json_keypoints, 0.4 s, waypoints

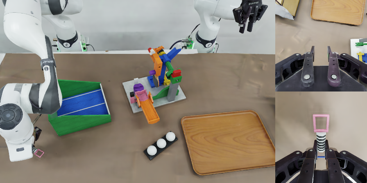R 700 -451 46, -12 -23 -97, 86 -50 1, 16. L 332 421 340, 33 9 -94, 25 -97 -1, 31. Camera 1030 -45 896, -58 3 -82, 2 100 2
{"right": {"points": [714.4, -423.7, 162.1, 684.5, -442.2, 45.9, 715.8, -460.4, 46.4]}, "left": {"points": [291.7, 410.0, 452.7, 337.9, 396.2, 339.8, 325.2, 446.0, 340.3]}}

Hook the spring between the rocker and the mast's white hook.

{"right": {"points": [670.2, -348.7, 305.1, 638.2, -357.8, 189.4, 649.5, -374.9, 189.4]}, "left": {"points": [291.6, 409.8, 452.8, 338.0, 395.6, 339.9, 325.0, 446.5, 340.4]}}
